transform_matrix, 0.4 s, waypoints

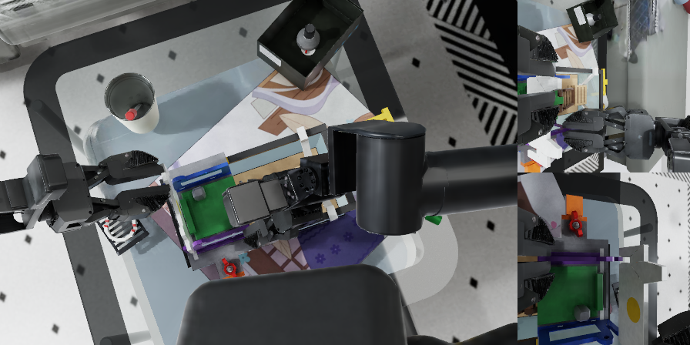R 260 -11 171, 0 50 -87, 100 0 0, 6. L 355 93 256, -1 -87 -50, -100 0 2, 19. Camera 130 16 1174, 20 -7 -98, -33 -94 0
right matrix: -0.001 1.000 -0.003 0.260 0.868 0.002 0.496 -0.011 0.496 -0.002 -0.868 0.171; gripper: 0.006
left matrix: 0.020 -1.000 -0.010 0.355 -0.497 -0.002 -0.868 0.093 0.868 0.023 -0.497 0.256; gripper: 0.019

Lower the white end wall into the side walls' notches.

right matrix: -0.001 1.000 -0.003 0.260 0.868 0.002 0.497 -0.011 0.497 -0.002 -0.868 0.171; gripper: 0.000
left matrix: 0.026 -1.000 -0.009 0.354 -0.495 -0.005 -0.869 0.095 0.869 0.027 -0.494 0.238; gripper: 0.000
